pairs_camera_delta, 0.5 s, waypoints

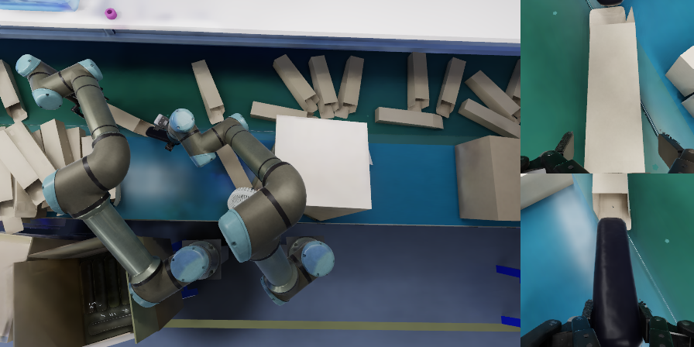R -361 -145 1153, -37 7 93, 43 -87 23, 47. L -703 -289 1209, 27 25 93, -43 90 -12, 88. Camera 1194, 3 -25 -97

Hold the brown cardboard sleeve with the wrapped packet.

R: position x=+0 y=+0 z=+0 rotation rx=+0.0 ry=+0.1 rz=+0.0 grip=-15 | L: position x=+2 y=+2 z=+11 rotation rx=+0.1 ry=-0.1 rz=+0.0 grip=-1
